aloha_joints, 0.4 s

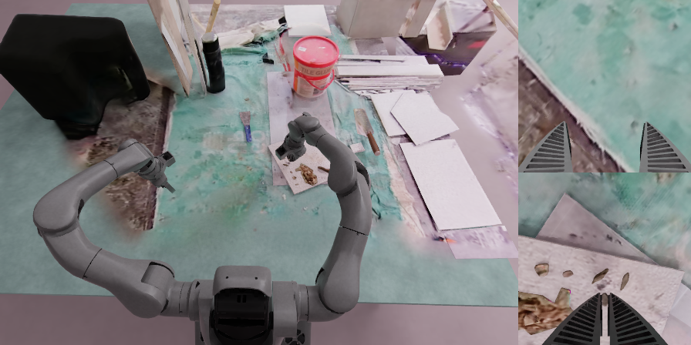R joints 63 -19 -142 -62 31 11 55, 678 -163 53, 22 2 -98, 76 62 18, 8. L joints -96 61 154 -109 -82 62 -14, 506 401 92, 25 7 -97, -65 -73 -22, 99. Camera -88 -44 1187, 52 2 -86, 3 -100 -1
[-1.682, 1.058, 2.685, -1.901, -1.425, 1.077, -0.247, 0.82, 1.100, -0.333, -2.471, -1.074, 0.547, 0.184, 0.953, 0.07]

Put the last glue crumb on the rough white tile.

[-1.682, 1.058, 2.685, -1.901, -1.425, 1.077, -0.247, 0.84, 1.075, -0.326, -2.474, -1.052, 0.539, 0.182, 0.938, 0.03]
